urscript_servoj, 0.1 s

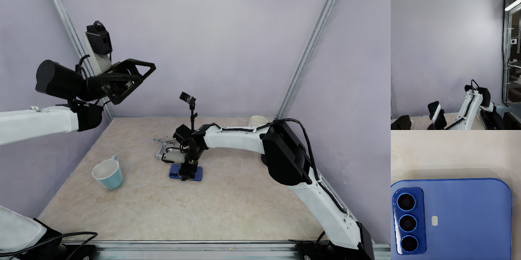R joints 54 141 116 -48 -9 -30, 303 52 15, 5 33 -94, 99 -10 1, 71. L joints -21 87 65 69 67 -45, 275 125 458, -10 -96 28, -99 10 0, 91. Camera -84 1 575, 77 0 -64, 0 -100 0
servoj([0.9387, 2.4686, 2.0324, -0.8354, -0.1519, -0.5227]) # right
rq_move(58) # right
servoj([-0.3741, 1.5245, 1.1412, 1.2117, 1.1668, -0.7817]) # left
rq_move(3) # left

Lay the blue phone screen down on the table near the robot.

servoj([0.9407, 2.4760, 2.0317, -0.8359, -0.1657, -0.5251]) # right
rq_move(170) # right
servoj([-0.3755, 1.5251, 1.1447, 1.2159, 1.1703, -0.7888]) # left
rq_move(1) # left
